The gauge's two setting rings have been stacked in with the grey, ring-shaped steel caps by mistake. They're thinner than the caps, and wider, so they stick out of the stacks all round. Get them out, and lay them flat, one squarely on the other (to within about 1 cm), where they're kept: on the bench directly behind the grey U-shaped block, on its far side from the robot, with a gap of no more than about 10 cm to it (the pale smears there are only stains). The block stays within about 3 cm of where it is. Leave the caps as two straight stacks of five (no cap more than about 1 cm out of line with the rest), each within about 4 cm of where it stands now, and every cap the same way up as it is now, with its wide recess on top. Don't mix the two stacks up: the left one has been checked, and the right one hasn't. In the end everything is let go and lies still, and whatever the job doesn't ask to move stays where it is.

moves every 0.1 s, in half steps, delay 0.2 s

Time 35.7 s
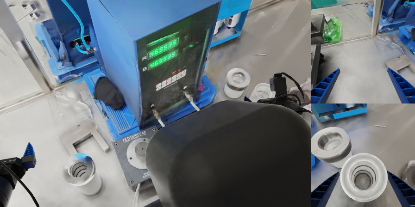C561 R592727378492566574599500511102e621665265 L397699321483557580598500521102e449694228

R504476482
R504476482
R504476482
R504476482
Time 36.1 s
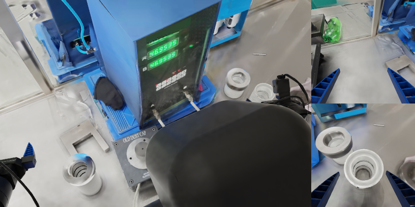C561 R592723374492567574599500511102e622662262 L397699321483557580598500521102e449694228

R502476481
R501484487
R502494496
hold
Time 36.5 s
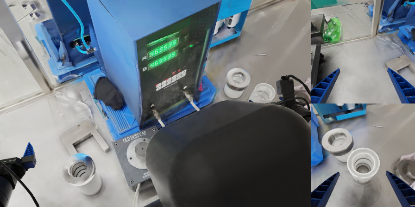C561 R593719371492567574599500511102e624659259 L397699321483557580598500521102e449694228

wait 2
R501476507e503496503
R496426518506496501500e507492505
R487386525513488499500e507490503
R488402517512488497500e506492502
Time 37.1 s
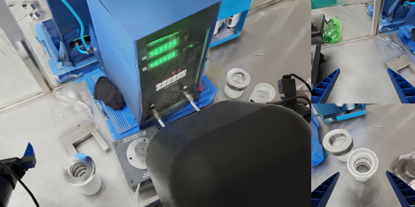C561 R593715371491567574599500511102e624658259 L397699321483557580598500521102e449694228

R497452507505496498500e503498503
R499490502
hold
hold
